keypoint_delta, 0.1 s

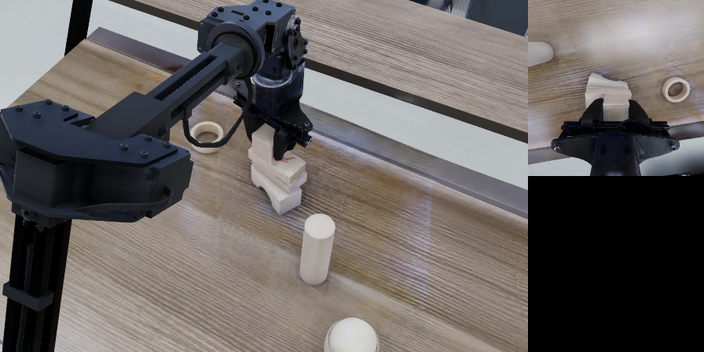R 7 508 450, 0 100 2, -76 -1 65, 28. Camera 588, 0 79 62, 100 0 0

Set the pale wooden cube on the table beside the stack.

R500497500491500509510500493
